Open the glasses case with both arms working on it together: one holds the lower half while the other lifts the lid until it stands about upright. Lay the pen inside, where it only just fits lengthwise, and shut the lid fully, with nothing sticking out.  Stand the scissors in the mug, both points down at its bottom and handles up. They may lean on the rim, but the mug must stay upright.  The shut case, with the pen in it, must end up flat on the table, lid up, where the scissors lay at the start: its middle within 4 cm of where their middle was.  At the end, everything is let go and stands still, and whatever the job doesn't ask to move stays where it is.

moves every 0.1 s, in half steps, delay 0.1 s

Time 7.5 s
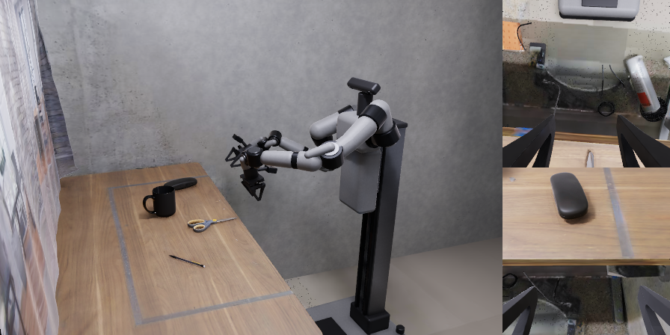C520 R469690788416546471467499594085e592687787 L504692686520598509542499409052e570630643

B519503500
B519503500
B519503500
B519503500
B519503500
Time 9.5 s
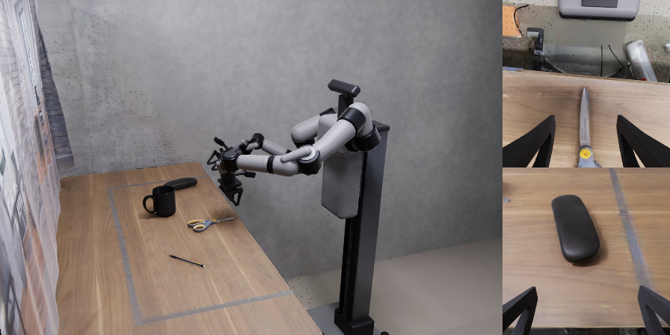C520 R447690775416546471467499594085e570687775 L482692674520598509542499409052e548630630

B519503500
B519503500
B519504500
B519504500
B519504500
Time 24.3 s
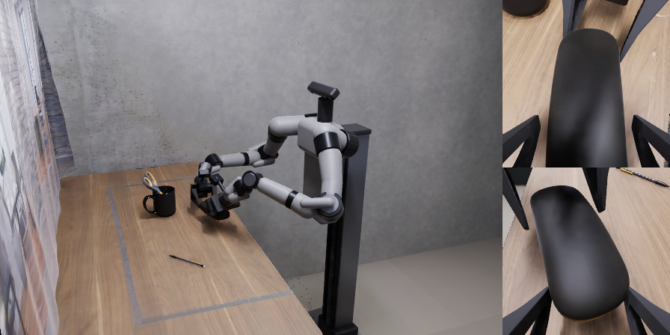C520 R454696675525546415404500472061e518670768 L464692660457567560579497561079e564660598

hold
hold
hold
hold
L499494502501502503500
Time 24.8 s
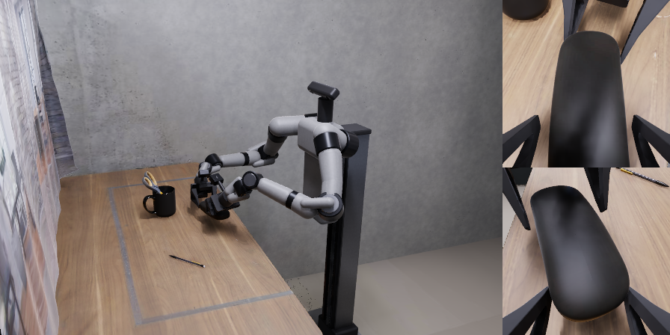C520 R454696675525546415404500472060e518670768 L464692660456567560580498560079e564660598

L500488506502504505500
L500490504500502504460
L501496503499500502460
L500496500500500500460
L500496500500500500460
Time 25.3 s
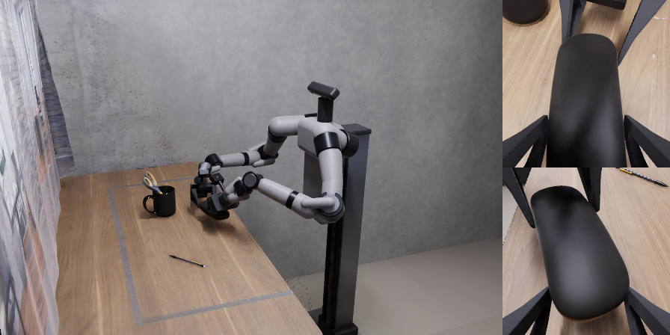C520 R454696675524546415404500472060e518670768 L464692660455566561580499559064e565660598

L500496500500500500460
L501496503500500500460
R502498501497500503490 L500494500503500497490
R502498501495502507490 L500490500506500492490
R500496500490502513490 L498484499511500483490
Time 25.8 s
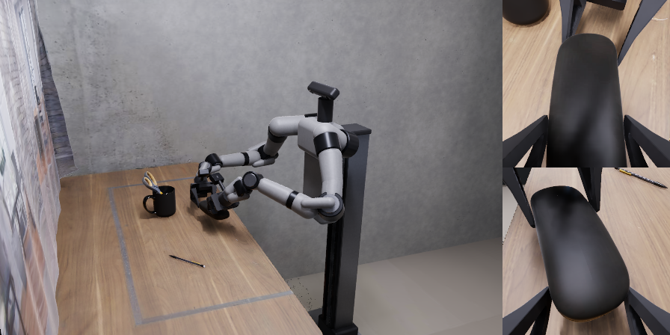C520 R453695675524545414404498472060e519670768 L463691660455565562580499559064e564660598

R502502501489502517490 L502484501517502475490
R502502501484502523490 L502478501521502470490
R499500502480502526490 L502474501523500466490
R501502503478502527490 L502474501525500461490
R500500500477502529490 L500472500528502460490
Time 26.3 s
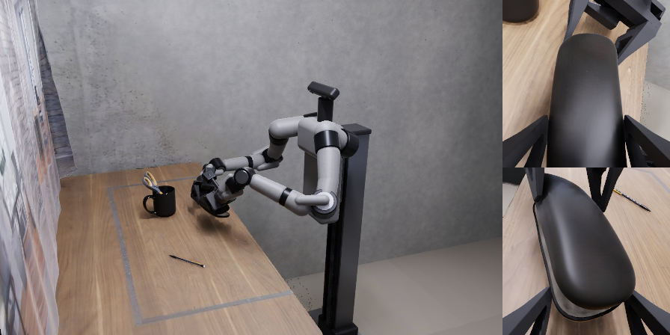C520 R454694676516537409407476474060e524674768 L463686660470562573577471556064e558658599

R503498499479502528490 L500474500527502461490
R500496500480502526490 L500474500526500463490
R499498502482502523490 L497478501522500468490
R498498499483502521490 L498480499518500473490
R498500499488502514490 L500484500512500481490
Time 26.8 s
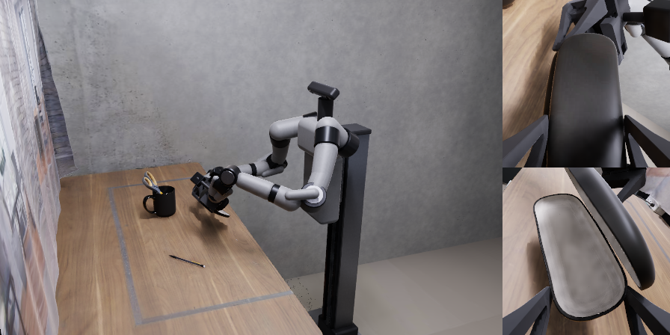C520 R454693676510524403415451479060e529680764 L463681660488551586564438545064e549653601

R501500498492502508490 L500488500510500487490
R499500497496502505490 L500494500505500493519
R500502500 L500494500502500496519e496486498
R500500500 L501494503502500496518e497488497
hold
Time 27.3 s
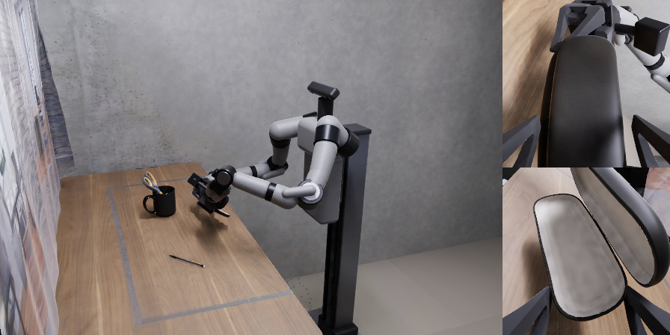C520 R454693676509520402419445481060e529682763 L463679660492546588560432542079e547651602

hold
hold
hold
L502486475
L504474450499500502500
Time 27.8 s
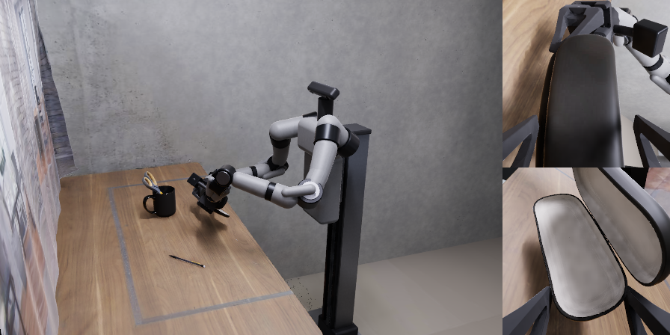C520 R454693676508520402418445482060e530682763 L463678659492546588559431542081e547649601

L502466418495498502500
L495460403491496505500
L481480386472490510483
L470502381456486512483
R502502496507500488490 L459520375446482514474
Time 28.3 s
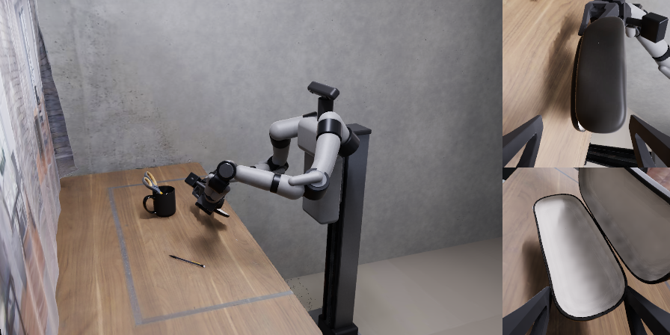C520 R454693676508520402418445482060e529681763 L462673638487557581558438553069e550638595

R502506494516498476490 L456534373441480517484
R504510495526496463490 L460550377444482514485
R504516500533496457490 L468560385452484512494
R499508502534496460490 L471560399459488511493
R500508500532496459490 L473556409463490511500
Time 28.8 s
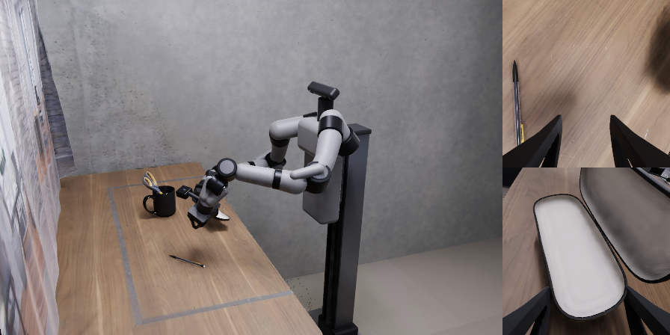C520 R454698675515534407406475476060e526677766 L452683606468584543552477583040e551633594

R500516500524498469490 L481554427471490507495
R497520501517498481490 L483544447478494506500
R498526504508498490490 L487530469485498505500
R498530506504500495490 L491520481490498502500
R501526503 L493512495
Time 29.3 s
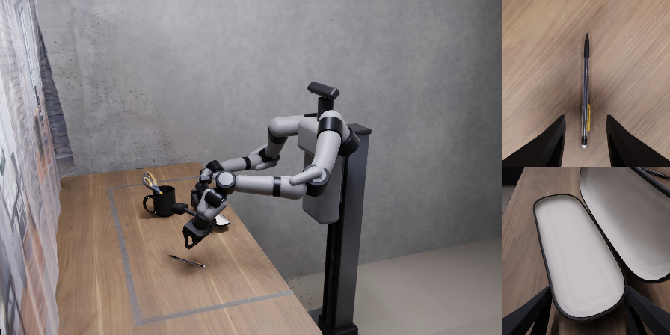C520 R454703675523544413404498473060e520672767 L448693590461590521545498589035e550636595

R505522498 L496506500
R502512501 L496504505
R502504501 L497504503
L497504503
L497504503
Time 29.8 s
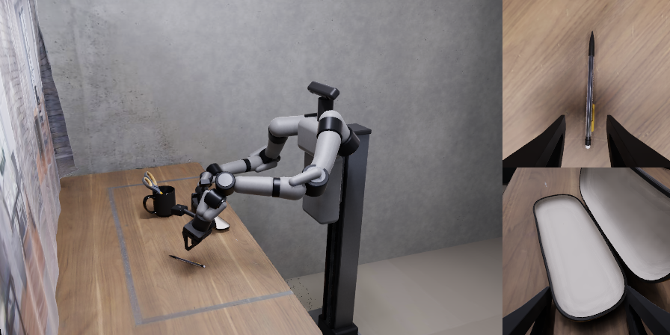C520 R454707675523545414404498473060e520673766 L448693589461590520545499589035e550636595

L498504504
hold
hold
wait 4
L488524508501502503500
L477546514502504505500
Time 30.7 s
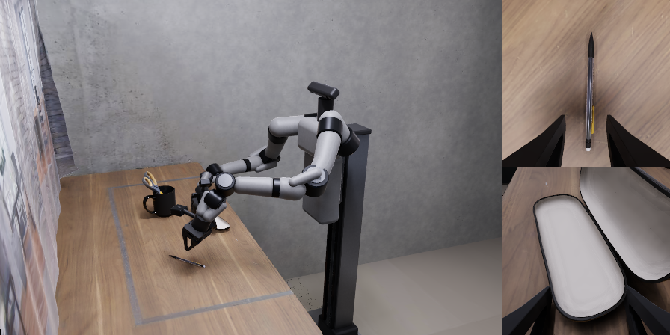C520 R454707675524545414404498473060e520673766 L447694589460590520546500589035e549637596

L482562518505502504495
L488560514503502503495
L493544506
L497530501
L499512497
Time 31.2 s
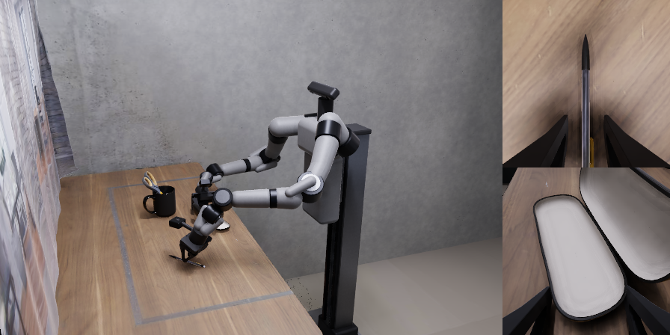C520 R454707675524545414404498473060e520673766 L444708593459588522548500588030e547643599

L498502495
L498496495
L499496497
L499496497
L499496497
L499496497
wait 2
L500498500501498498470
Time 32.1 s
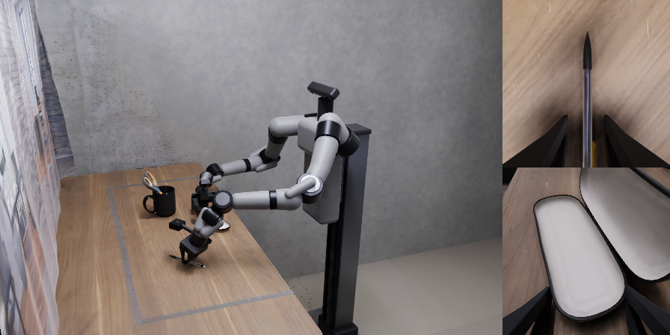C520 R454707675524545414404498473060e520673766 L444709592458588522548500588030e547644600

L500500500501500498470
L502502501501498498484
L503502499500498500494
L502500501500500500494
L501500498500500500494
L503470499
L504442502501500498494
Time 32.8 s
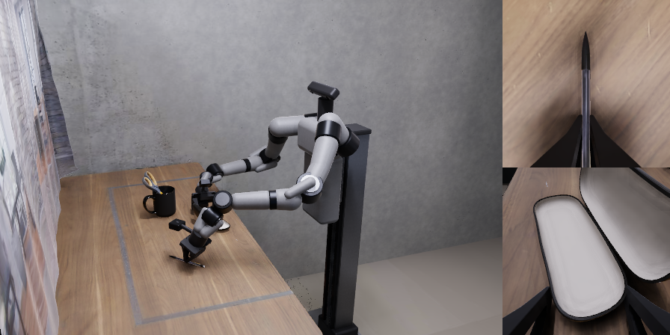C520 R454707675524545414404498473060e520673766 L444708592458588522547500588006e547644599

L507420514499502497494
L507410529497506501494
L527438570497514503494
L545470595495518502494
L553486616495520502494
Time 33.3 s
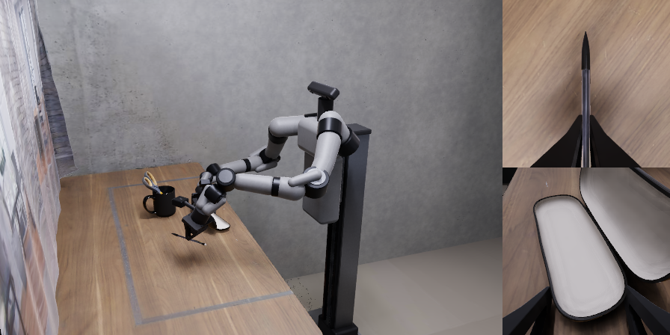C520 R454707675524545414404498473060e520673766 L446690602457587523554504584006e551638595

L558494620496520500494
L557484622495522502494
L555480623493524501494
L552478624492524503494
L549474627494524504494
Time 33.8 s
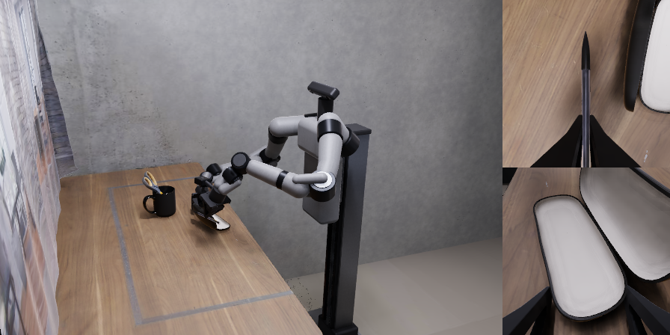C520 R454707675524545414404498473060e520673766 L459686633460588527569510571006e555640594

L539484618496520505494
L533502603496518505494
L514534571497510503494
L498556547497506501494
L489572526e488526519
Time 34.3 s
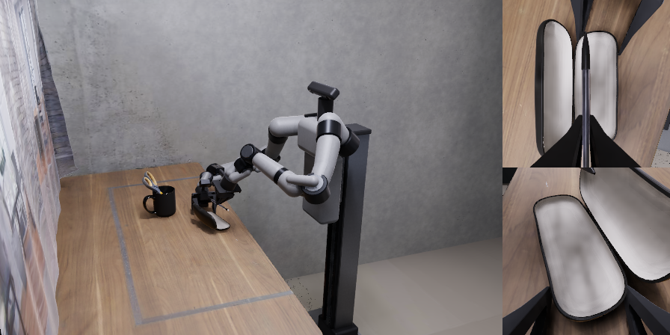C520 R454707675524545414404498473060e520673766 L466687658461587530579516559006e551644598

L483572519
L484548517
L490534518
L493514512
L494506508
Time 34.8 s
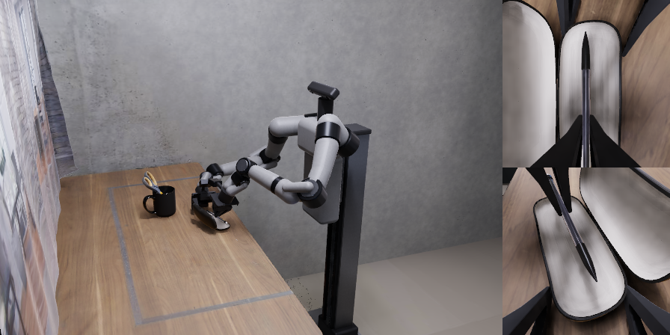C520 R454707675524545414404498473060e520673766 L464700661462588529579515559006e549649601

L497500507
L498500506
L498500506
L498500506
L498500504
hold
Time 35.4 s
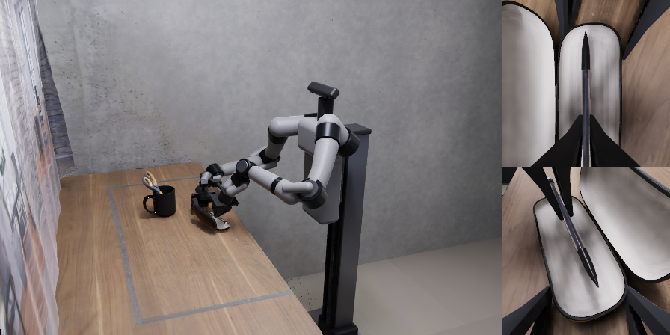C520 R454707675524545414404498473060e520673766 L464700661461587529579515559006e549650602

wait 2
L500510506
L498520510502502501494
L498524510
L496520505
L496508505
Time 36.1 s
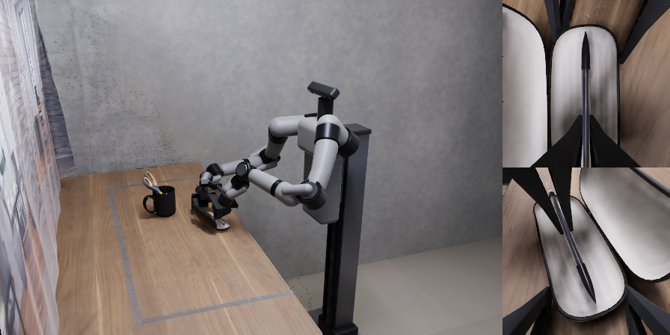C520 R454707675524545414404498473060e520673766 L463704663461587530580515558006e549651603

hold
hold
hold
L498500499499498502514
L500500500499498502511
L500498500500500500509
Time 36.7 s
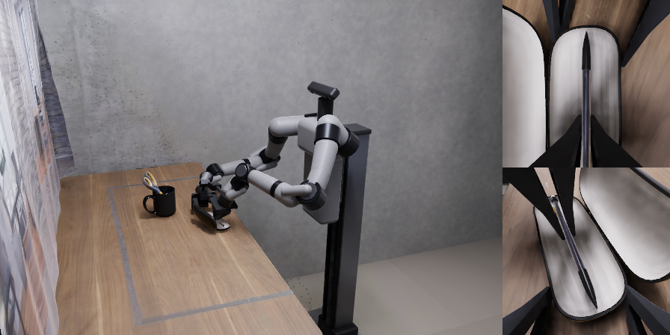C520 R454707675524545414404498473060e520673766 L463705663461587530579516559012e549652603

hold
hold
hold
L502476496
L502452494
L503424488503498493506
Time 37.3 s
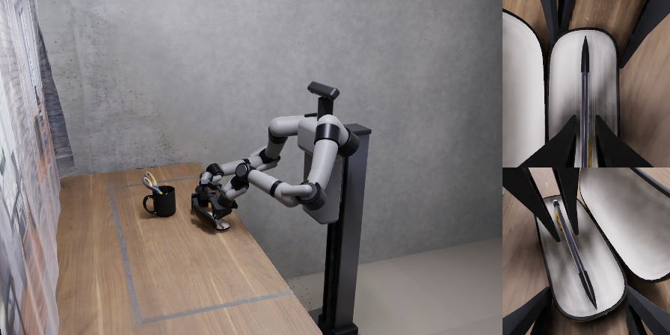C520 R454707675524545414404498473060e520673766 L463703664461587531580515558016e549651603

L502414479505498487506
L503428471507498483510
L506444470508498482507
L506468474504496484506
L503480477502496490500
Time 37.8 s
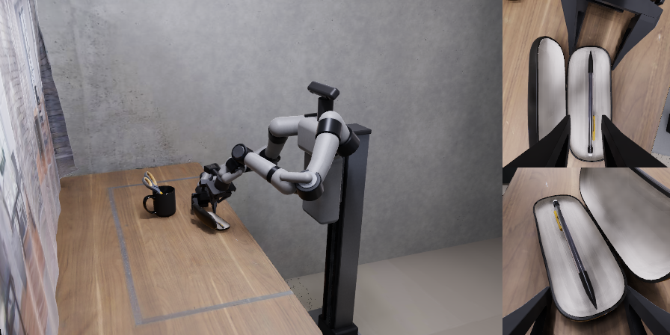C520 R454707675524545414404498473060e520673766 L463685661469587538581503559027e546641600

L505494487501496492500
L505500489500496496500e500484496
L504502491e500486496
L500500489
L500502494
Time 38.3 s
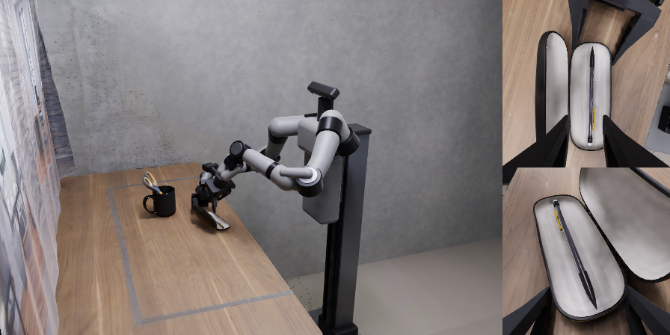C520 R454707675524545414404498473060e520673766 L463683659472588538580500560028e546638599

L502502496
L502502496
hold
hold
hold
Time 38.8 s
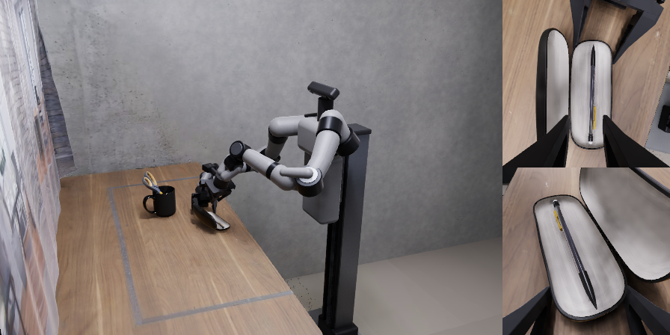C520 R454707675524545414404498473060e520673766 L463683658472588538580500560028e546637599

hold
L476502485500502500495
L453504474500504500495
L427500461499504502487
L420496462500504504490
L442520473501504503493
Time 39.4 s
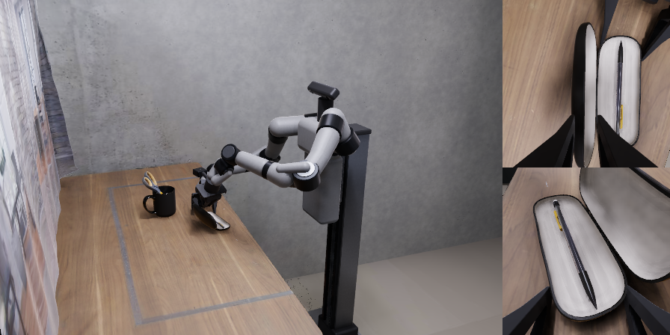C520 R454707675524545414404498473060e520673766 L453685651473589537580499560017e544634600

L466544488
L505548515
L530542532
L549524544
L558510544
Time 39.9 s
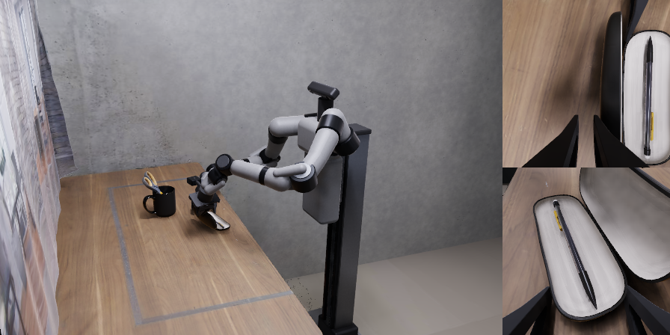C520 R454707675524545414404498473060e520673766 L450692649471588537581501559013e542636602

L569514548
L569520546500500494500
L567516537500498494500
L560508527
R500500500500500500520 L554472496
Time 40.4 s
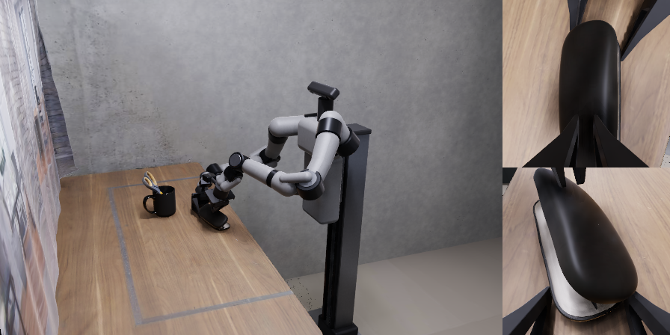C520 R454707675524545414404498473060e520673766 L464694660472588538581501559012e548641599

R500500500500500500520 L551442471
R500500500500500500519 L544428451
L543432453
R495484517 L538454466
R489470532 L527470477e527454481
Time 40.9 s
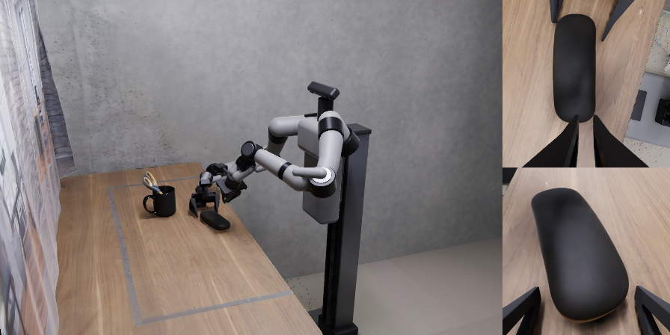C520 R454706675524544414404498473079e520673766 L475680653471588538580500560012e556635593

R483446545 L517488490e515464489
R490436546 L502492496
R493436543 L496494505
R495444537 L498498506
R498462525 L498498506
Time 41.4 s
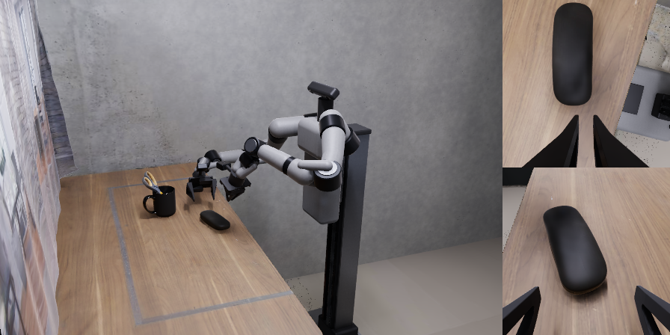C520 R450692685523544413404497473079e520668772 L478678650473589537580499560012e559629591

R499476517 L498498506e503480499
R503492508 L498498504e503480499
R503498503e497490507 L497496497
Re498490506 L495496496
hold
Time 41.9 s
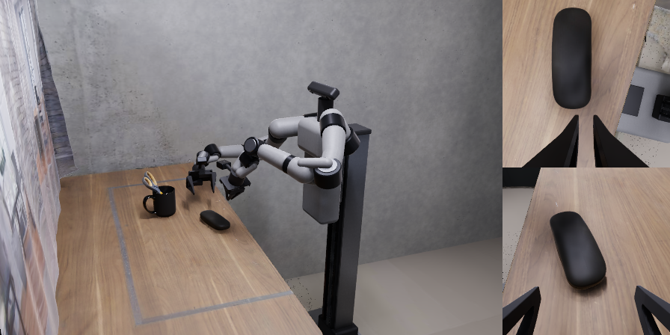C520 R450687688524545414404498472079e519665774 L478677651473588538580500560012e559627591

hold
hold
hold
hold
hold
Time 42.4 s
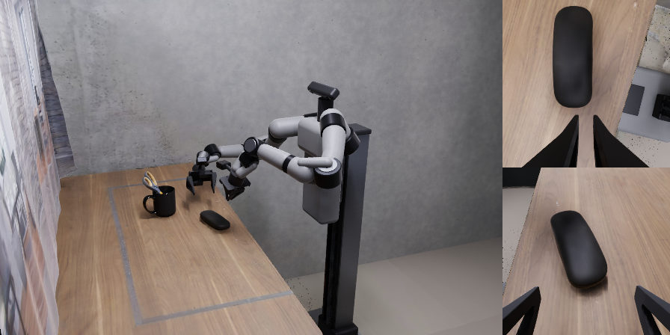C520 R450687688524545414404498472079e519664774 L478677651473589537580500560012e559627591

hold
hold
hold
hold
hold
